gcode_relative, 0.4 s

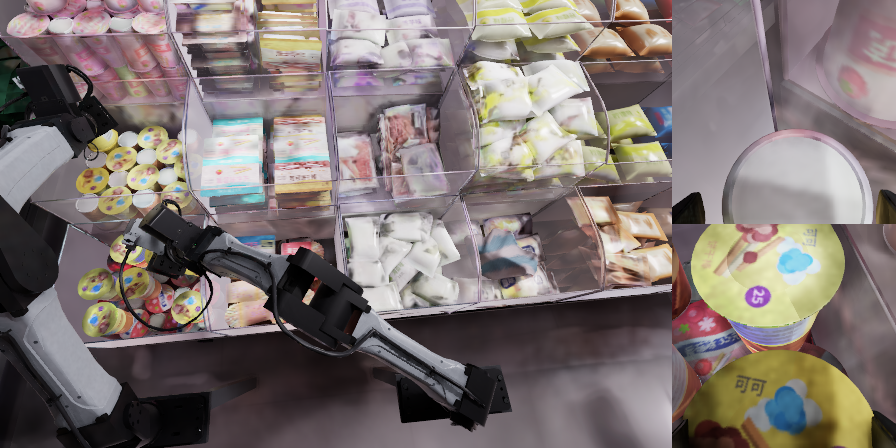R 332 319 14, 18 72 -67, 97 -25 -1, 66. L 597 461 153, 63 50 -59, 62 -79 -1, 68. Camera 83 -38 705, 39 -7 -92, -8 -100 4

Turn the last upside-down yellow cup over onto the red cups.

T1 G91 G1 X0.1 Y-0.3 Z0.4 A0.2 B-0.4 C0.0 S81.8
T2 G91 G1 X1.0 Y0.2 Z-0.2 A0.1 B-0.6 C0.0 S34.5
